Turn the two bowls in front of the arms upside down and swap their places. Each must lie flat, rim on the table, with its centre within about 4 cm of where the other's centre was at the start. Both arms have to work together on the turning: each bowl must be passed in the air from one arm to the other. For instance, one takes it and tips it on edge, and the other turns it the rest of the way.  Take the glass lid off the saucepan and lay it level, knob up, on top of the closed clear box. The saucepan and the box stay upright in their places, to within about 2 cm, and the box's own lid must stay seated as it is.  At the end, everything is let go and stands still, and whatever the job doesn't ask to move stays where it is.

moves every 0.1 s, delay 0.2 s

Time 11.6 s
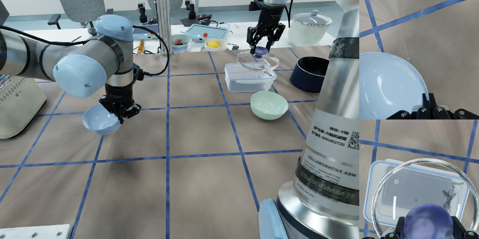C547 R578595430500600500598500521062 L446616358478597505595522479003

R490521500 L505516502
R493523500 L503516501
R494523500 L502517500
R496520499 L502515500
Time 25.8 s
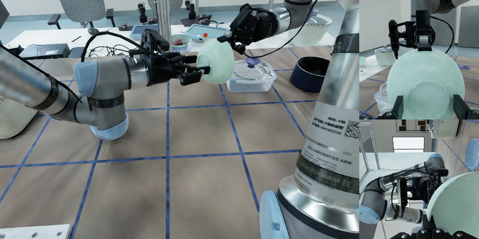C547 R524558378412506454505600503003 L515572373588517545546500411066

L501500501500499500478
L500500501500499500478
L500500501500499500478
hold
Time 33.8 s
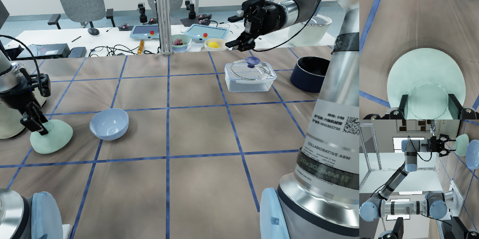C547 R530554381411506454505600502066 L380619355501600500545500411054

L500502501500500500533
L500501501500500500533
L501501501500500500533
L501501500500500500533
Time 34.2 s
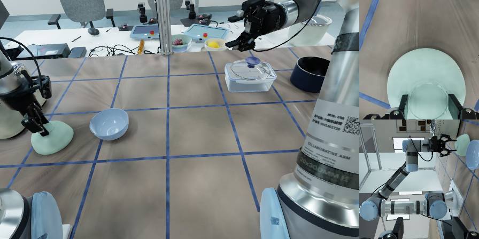C547 R530554381411506454505600502066 L380620355501600500545500411054

L501494500500500500523
L501488500500500500507
L500479500
L500471501
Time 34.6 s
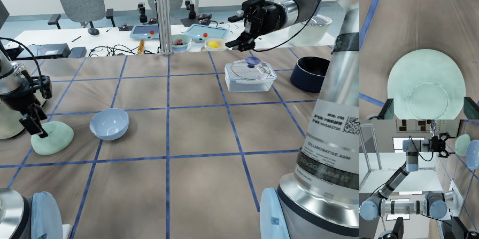C547 R530554381411506454505600502066 L380621355501600500546500411087

L500475501
L500481500
L500488500
L500493500
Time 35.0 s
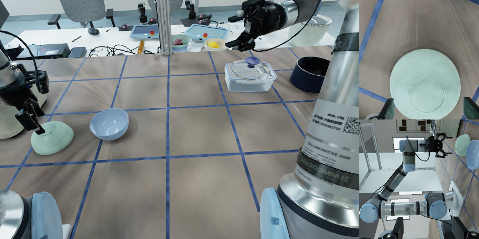C547 R530554381411506454505600502066 L380615355501600500546500411087

L499496500
L499498500
L499498500
L499499500
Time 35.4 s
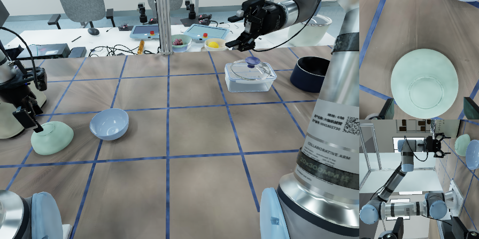C547 R530554381411506454505600502066 L380614355501600500546500411087

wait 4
L505501501
L519501503501500502500
L539502504502500504500
L563502504503500506500
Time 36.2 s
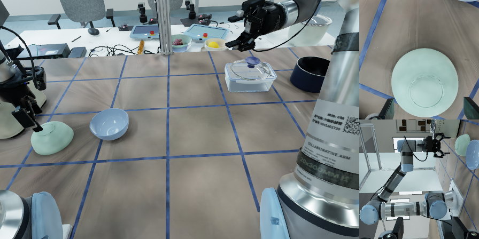C547 R530554381411506454505600502066 L380613355501600500546500411087

L585503500505500507500
L603502495507500508500
L615501488510500507500
L619500480512500506500
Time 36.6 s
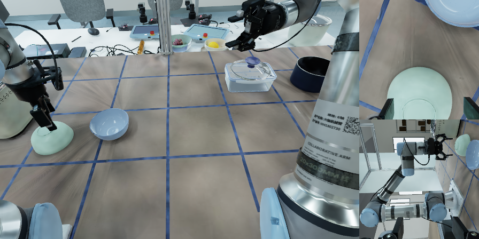C547 R530554381411506454505600502066 L393613357496600502546504411087

L616499472513500504500
L606499468512500503500
L590498467511500501500
L567499472508500500500
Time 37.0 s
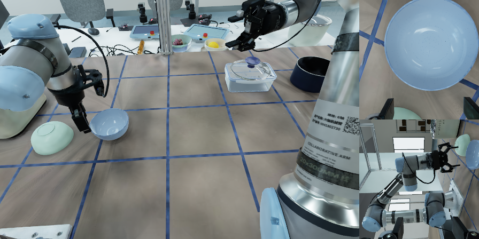C547 R530554381411506454505600502066 L421613354490599511545514412087

L544499480506500500500
L525500487503500500500
L513500493
L506500496
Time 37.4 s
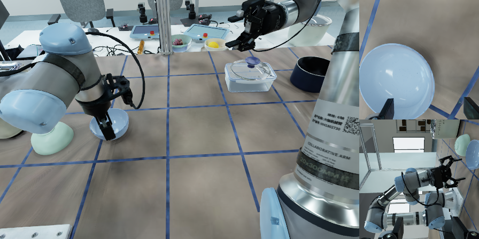C547 R530554381411506454505600502066 L439613348490598519545521413087

L503501498
L502501498
hold
hold
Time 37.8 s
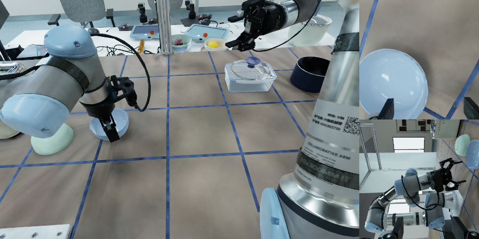C547 R530554381411506454505600502066 L441613347490597520545522413087

hold
hold
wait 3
L499505502500500500460
L498511503500500500460
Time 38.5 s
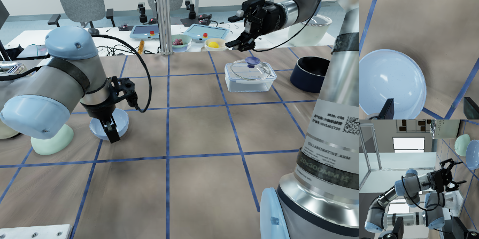C547 R530554381411506454505600502066 L442613346489597520545522413087

L498514504500500500460
L498518504
L498520505500500500460
L498518504500500500470
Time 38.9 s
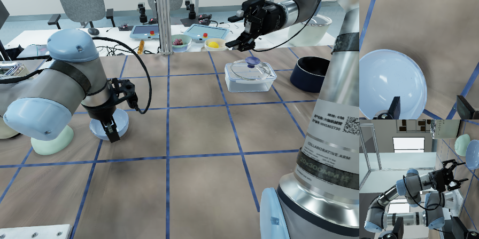C547 R530554381411506454505600502066 L441615347489597520545522413065

L498520504500500500481
L498520505500500500481
L498519504500500500493
L499517504
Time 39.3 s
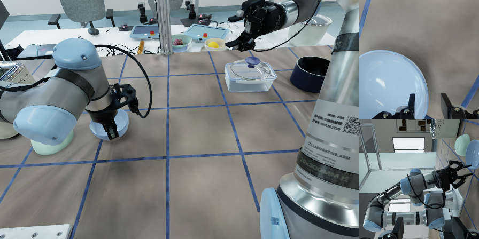C547 R530554381411506454505600502066 L441620348489597520545522413032

L499514503
L499510502500500499472
L499506501500500499472
L500503501500500499472
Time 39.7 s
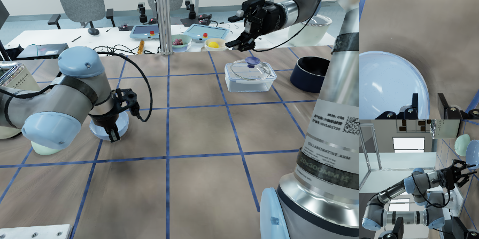C547 R530554381411506454505600502066 L440624349489597520545522413028

hold
L500500500500500500485
hold
hold
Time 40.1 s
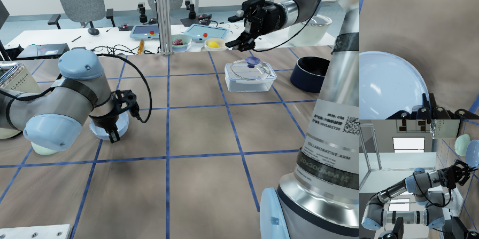C547 R530554381411506454505600502066 L440625349490598520545522413003

L500500500
L500494500
L500488500
L504473501503500495497
L507458503506500489497
L519449504509500482497
L530445505512500477497
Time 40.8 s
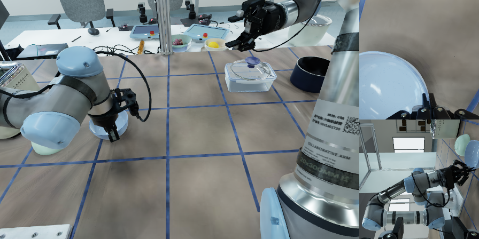C547 R530554381411506454505600502066 L440622349491598520545522413003

L542447505513500474497
L551450506514500472497
L557452507515500471497
L560453507515500471497
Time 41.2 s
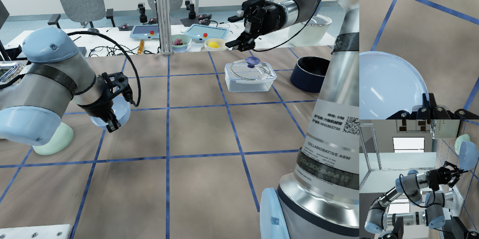C547 R530554381411506454505600502066 L447610350507596529549522415003

L562454507515500471497
L563454507515500471497
L563455507515501470497
L563455507515501470497
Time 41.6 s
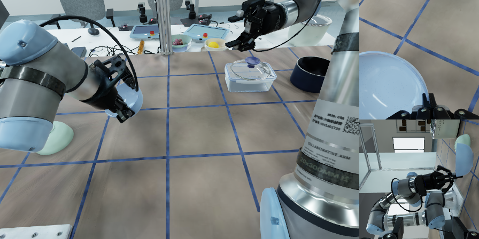C547 R530554381411506454505600502066 L461599352529587541554520418003

L563455506515501470497
L563455506515501470497
L563455505515501470497
L563455505515501470497
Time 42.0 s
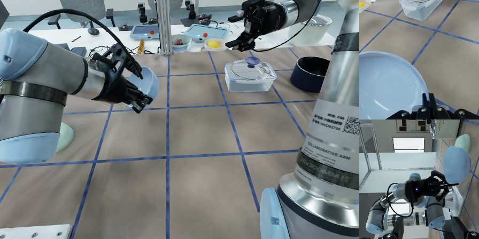C547 R530554381411506454505600502066 L476588355549571551559517421003

L563455505514500470497
L562455505514500470497
L562454505514500470497
L562455505515501470497
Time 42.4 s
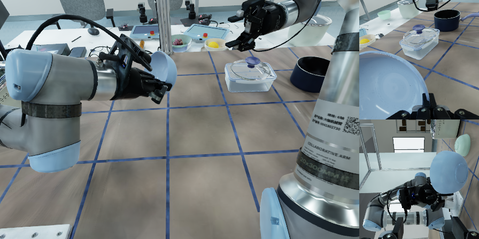C547 R530554381411506454505600502066 L491578357564549559562512423003

L562455504515501470497
L562455505515501470497
L560456504515500471497
L558458504514500472497
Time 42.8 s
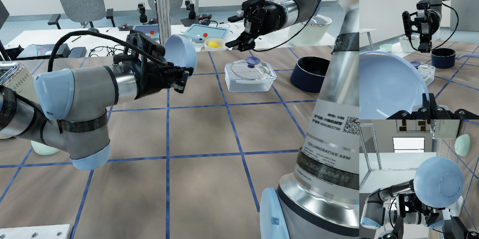C547 R530554381411506454505600502066 L506567359573525564564506424003

L543468502510500479497
L529479501507500486497
L516488500504500492497
L508494500502500496497
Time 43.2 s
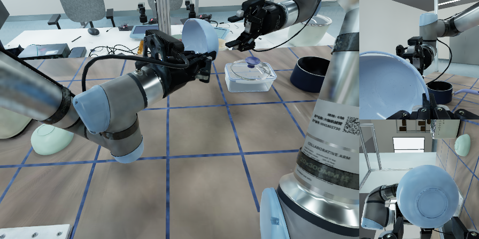C547 R530554381411506454505600502066 L519557360576501565565501424003

L504497500
L502498500
hold
hold
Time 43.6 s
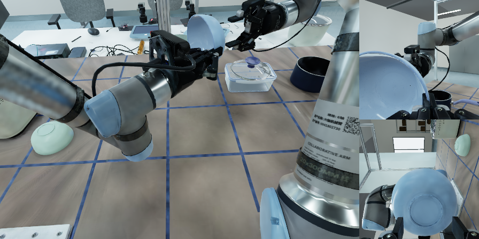C547 R530554381411506454505600502066 L522555360576495565565499424003

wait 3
R497500499
R494500498
R491500497
R492499497
R492499496
R492499496
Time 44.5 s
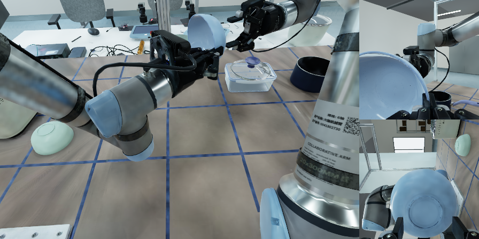C547 R529554381411505454505600502066 L523555360576495565565499424003

R492499496
R491499496
R492499497
R493500497
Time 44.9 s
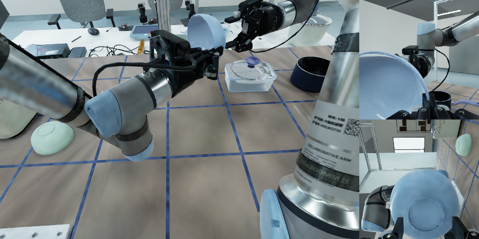C547 R527554380411505454505600502066 L522555360576495565565499424003

R494500497
R494500497
R494500498
R495500498
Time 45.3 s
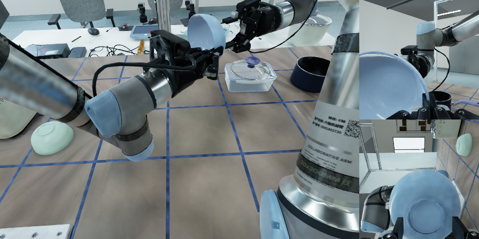C547 R526554379411505454505600502066 L522555360576495565565499424003

R495500498
R495499498
R495499498
R496499498
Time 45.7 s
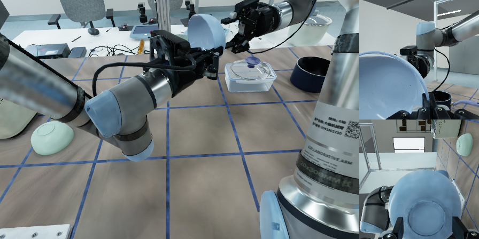C547 R525554379411505454505600502066 L522555360576495565565499424003

R496499498
R496500498
R496500498
R496500498
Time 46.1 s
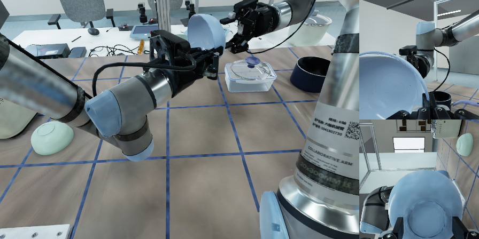C547 R524554378411505454505600502066 L522555360576495565565499424003

R496500498
R495500498
R496499498
R497499499
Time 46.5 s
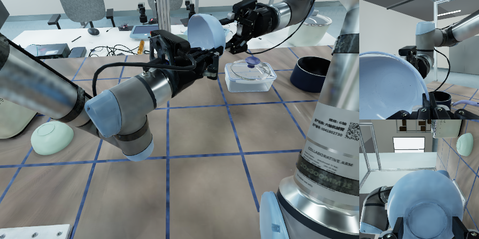C547 R523554378411505454505600502066 L522555360576495565565499424003

R498499499500500500478
R499499499500500500478
R499500500500500500478
hold
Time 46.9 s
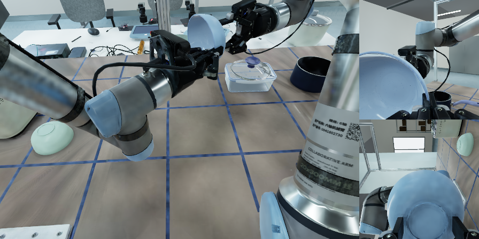C547 R522554378411505454505600502066 L522555360576495565565499424003

R499500500500500500486
R499500500500500500489
R499500500500500500489
R500500500500500500489
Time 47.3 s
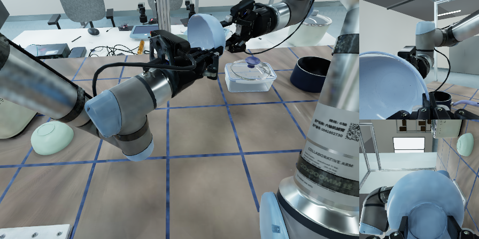C547 R522554378411505454505600502054 L522555360576495565565499424003

R500500499
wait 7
L500500500500500500540
L500500500500500500540
L500500500500500500540
L500500500500500500540
R511492505 L489493494500500500540
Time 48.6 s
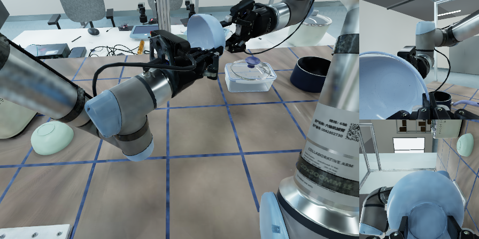C547 R522554378411505454505600502054 L522555360576495565565499424009

R522485511 L478485489500500500540
R521485511 L479485489500501500540
R518489510 L483488491500501500540
R511494506 L489493495500500500534
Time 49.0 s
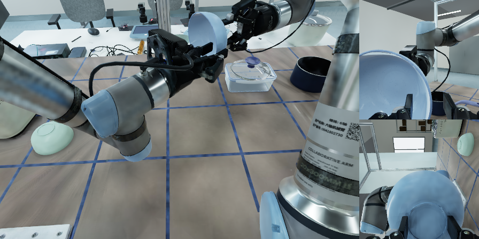C547 R524553378411505454505600502054 L520554359576495565565499424048

R506497504 L494496497500500500520
R504499502 L497498499500500500507
R502500502 L498499499500500500505
R502501501
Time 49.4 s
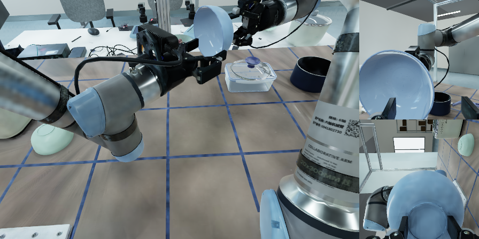C547 R527550380411505454505600502054 L517551358576495565565499424084

hold
hold
hold
hold
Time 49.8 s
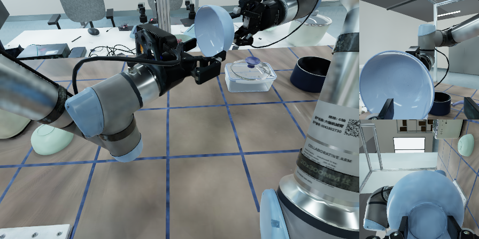C547 R528551380411505454505600502054 L517551357576495565565499424087

hold
R500501499
R501505497501499499490
R502511493503497497490
R505519489504495495490
R508526485506493492490
R511535481508492489490
R514543479510491486490
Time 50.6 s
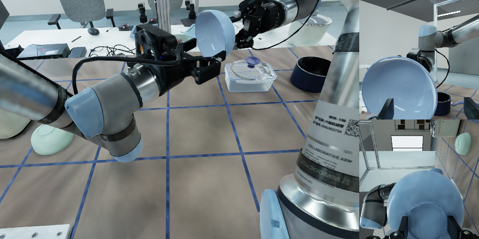C547 R528553379412508452507600504054 L517551358576495565565499424087

R517551478512490483490
R521558478514489480490
R526564480515489477490
R530568483516490475490
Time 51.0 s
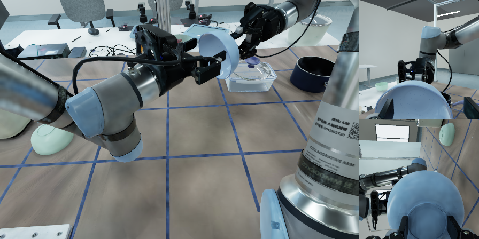C547 R532563374418521447516598513054 L517551358576495565565499424087

R534571487517491472490
R538572492518492470490
R542571497519494468490
R545569502520496466490
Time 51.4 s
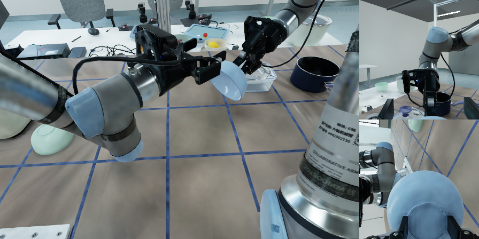C547 R539580370429544445534590528054 L517551358576495565565499424087

R548564507521499465490
R550558512521501465490
R551551516522504466490
R552543519522506467490
